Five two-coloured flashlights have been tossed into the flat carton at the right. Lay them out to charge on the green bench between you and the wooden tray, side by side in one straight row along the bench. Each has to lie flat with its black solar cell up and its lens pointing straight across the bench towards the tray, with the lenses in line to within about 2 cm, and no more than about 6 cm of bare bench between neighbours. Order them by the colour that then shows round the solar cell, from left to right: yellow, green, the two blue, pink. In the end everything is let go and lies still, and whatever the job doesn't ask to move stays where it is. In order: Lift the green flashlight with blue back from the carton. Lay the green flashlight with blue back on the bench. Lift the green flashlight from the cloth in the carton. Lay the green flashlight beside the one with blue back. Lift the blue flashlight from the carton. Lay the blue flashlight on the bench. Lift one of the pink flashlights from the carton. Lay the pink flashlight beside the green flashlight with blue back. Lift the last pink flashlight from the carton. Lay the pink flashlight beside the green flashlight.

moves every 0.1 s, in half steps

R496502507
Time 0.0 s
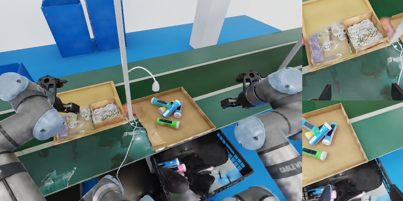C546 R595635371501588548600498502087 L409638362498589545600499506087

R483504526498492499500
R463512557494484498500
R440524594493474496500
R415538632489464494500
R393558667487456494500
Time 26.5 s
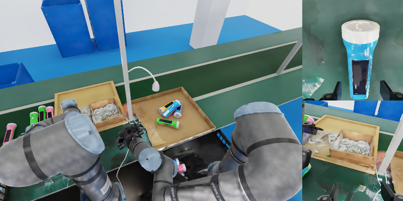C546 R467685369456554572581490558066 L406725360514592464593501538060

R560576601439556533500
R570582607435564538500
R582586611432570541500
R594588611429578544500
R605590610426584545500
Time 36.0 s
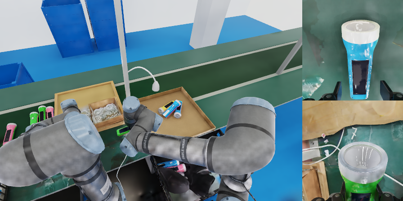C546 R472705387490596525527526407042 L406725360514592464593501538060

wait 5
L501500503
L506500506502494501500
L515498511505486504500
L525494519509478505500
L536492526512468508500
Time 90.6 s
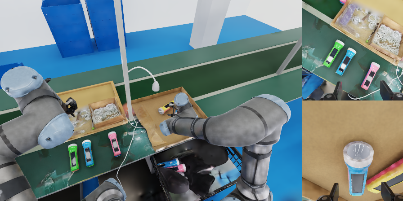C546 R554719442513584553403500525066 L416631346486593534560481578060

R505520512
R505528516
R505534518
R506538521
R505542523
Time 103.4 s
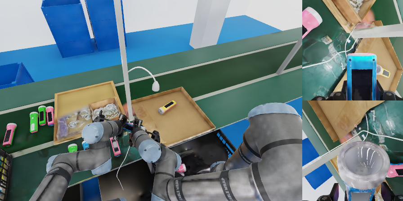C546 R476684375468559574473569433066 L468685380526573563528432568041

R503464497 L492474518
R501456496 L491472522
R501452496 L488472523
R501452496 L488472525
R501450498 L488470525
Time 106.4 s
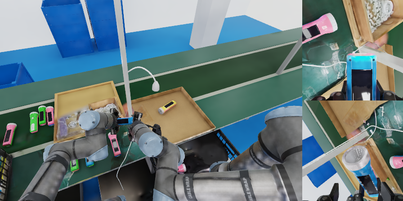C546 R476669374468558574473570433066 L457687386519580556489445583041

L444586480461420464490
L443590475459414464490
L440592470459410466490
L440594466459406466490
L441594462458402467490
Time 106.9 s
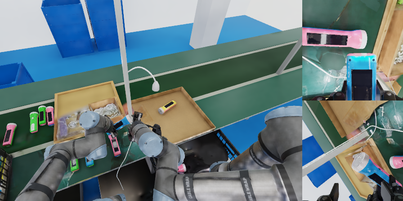C546 R476669374468559574473570433066 L448700383512588545444468576041

L440592459459400470490
L441590456461400472490
L444588452462400475490
L445584450465400478490
L448582447466402481490
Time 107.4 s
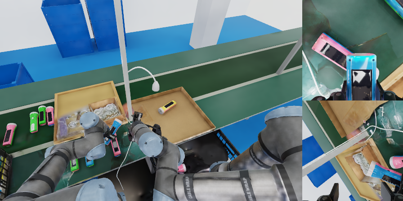C546 R476669374468559574473570433066 L440712377506594533412489546041

L452576449468406483490
L454572447469410486490
L458566448472414489490
L462560450473420491490
L465554451477426494490
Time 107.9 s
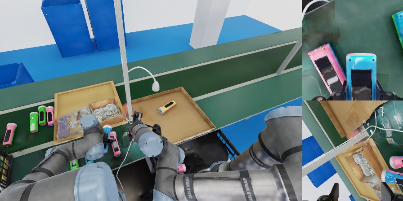C546 R476669374468559574473570433066 L432723370500598518400501497041

L471548455478434495490
L475542460482442498490
L479536466484450499490
L484528472487460500490
L488520477492472499490
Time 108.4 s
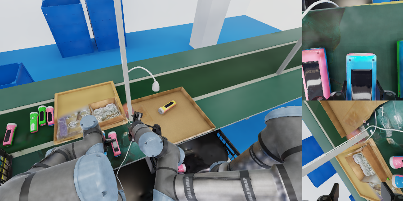C546 R476669374468559574473570433066 L429728365498600509405500468041

L492514485494482500490
L497510489496490499490
L498506493
L500504494
L501504496
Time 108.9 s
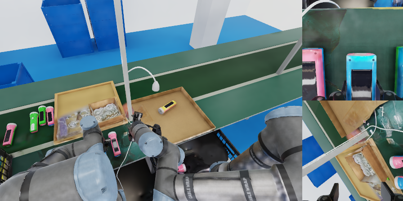C546 R476669374468559574473570433066 L428730363497600507407500462041

L501502496
hold
hold
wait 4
L497512501499498502490
L496522501
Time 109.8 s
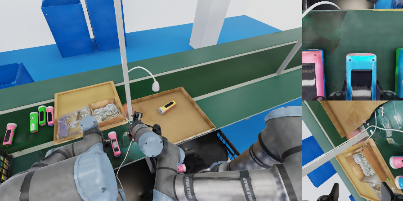C546 R476669374468559574473570433066 L428730363498600506408500462041

L494530500499496504490
L494530498
L496528499
L498522499499498502519
L500518500499500502519
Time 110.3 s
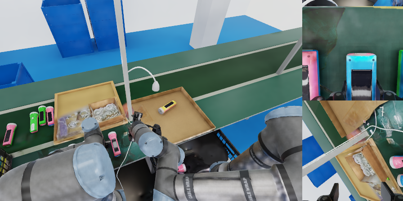C546 R476669374468559574473570433066 L427734363496600506408499460041

L500512500500500500519
L500508500500500500519
L500506500500500500519
L500504500500500500505
hold
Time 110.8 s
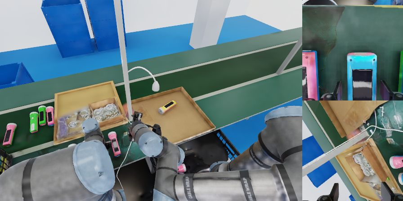C546 R476669374468559574473570433066 L427735363496600506408499460060

hold
L500488500
L500476500
L500464500
L499454502
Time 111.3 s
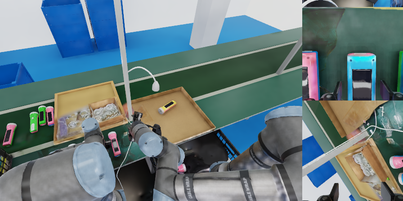C546 R476669374468559574473570433066 L427734362496600505408499461060

L499448502
L499446502
L499450502
L499462502
L499474502
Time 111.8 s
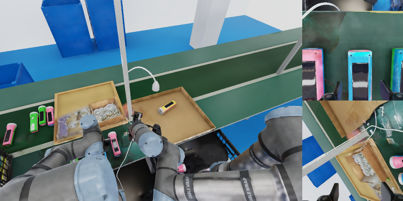C546 R476669374468559574473570433066 L427727362496600505408499461060

L499484502
L499490502
L499492502
L499496502
hold
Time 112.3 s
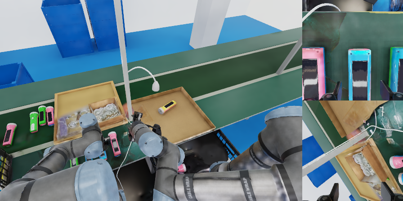C546 R476669374468559574473570433066 L427725363496600506408499460060

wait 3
R499502502497502501500
R500504506497506503500
R501508517494512504500
R503514528493520508500
R505520542490528511500
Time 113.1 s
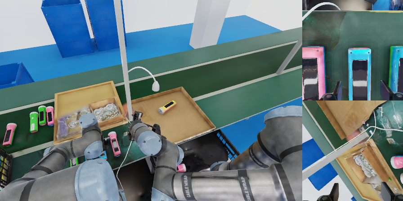C546 R476670376470559575469568433066 L427725363496600506408499460060

R510528554489536515500
R514534568486546518500
R518540580485554520500
R523546590486560525500
R529554600485568527500
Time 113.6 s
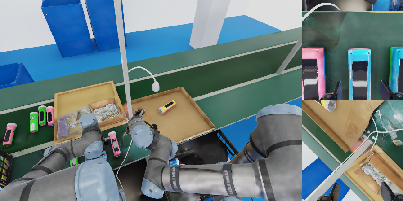C546 R478674385480562576450560438066 L427726363496600506408499460060

R535560606486574529500
R541566614488578532500
R550572619491582533500
R557576624493586534500
R564582626497588535500
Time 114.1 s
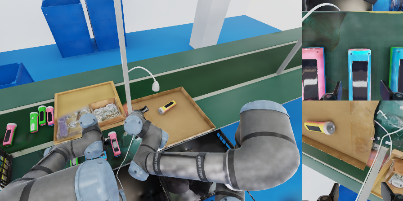C546 R484683401500566575420546460066 L427726363496600505408499460060

R572586627499590535500
R581590627503592535500
R588592625506592533500
R593594621508592532500
R597596616511590531500
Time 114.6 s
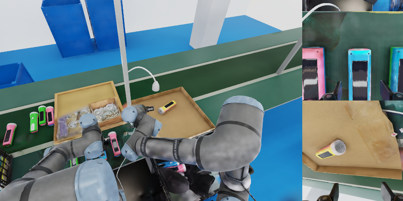C546 R496698422525567569404528508066 L427725363496600506408499460060

R601596611514586528500
R601594602517582526500
R602590594518578523500
R601586585519572521500
R595580575517566518500
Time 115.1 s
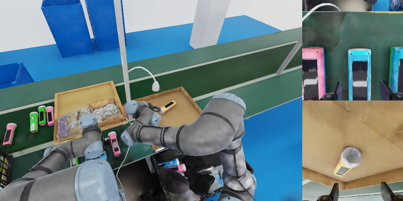C546 R511711437544567560414512549066 L427725363496600506408499460060

R590574567518560516500
R581566556517552514500
R569556546513544511500
R556546535512534508500
R540534526509524505500
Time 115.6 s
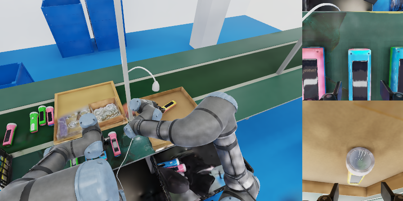C546 R523720445554566553429502570066 L427725363496600506408499460060

R527522515506516502500
R516514509502508501500
R509508505
R504504501
hold
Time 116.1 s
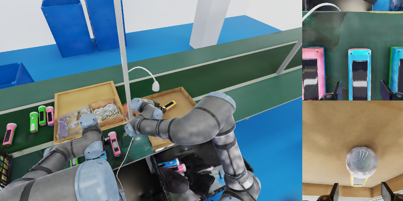C546 R525722447556566551433500574066 L427725363496600506408499460060

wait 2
R504510508499502502504
R507518517
R507518517
R512522521
R516524522
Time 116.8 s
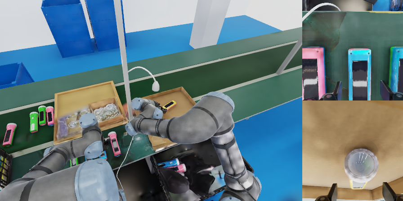C546 R526725449556566550433500574070 L427725363496600506408499460060

R522526524
R522528522
R524530523
R526530523
R525530525
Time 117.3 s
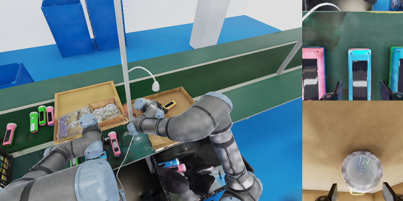C546 R529728452556566550433500575070 L427725363496600506408499460060

R525530525
R522524522
R519520519
R515516513
R513514513
